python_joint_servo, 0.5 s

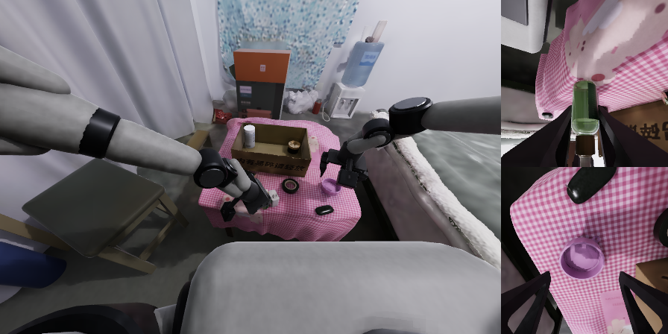R joints -83 67 -89 -104 -22 -34 -59, 397 -228 64, 0 0 -100, 40 91 0, 83. L joints -95 48 -115 -124 -104 -13 -6, 326 17 41, 25 -50 -83, 90 44 0, 30. Torso joints 160. Base. Camera 65 59 461, 70 1 -72, 0 -100 -1
right.servo_j([-1.455, 1.172, -1.550, -1.822, -0.381, -0.591, -1.023])
right.gripper.move(0.083)
left.servo_j([-1.666, 0.837, -2.009, -2.158, -1.806, -0.235, -0.099])
left.gripper.move(0.030)
torso.move(0.160)
base.move(0.000, 0.000, 0.000)

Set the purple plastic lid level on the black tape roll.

right.gripper.move(0.084)
left.servo_j([-1.736, 0.885, -2.014, -2.206, -1.778, -0.273, -0.049])
left.gripper.move(0.000)
base.move(0.000, 0.000, 0.001)
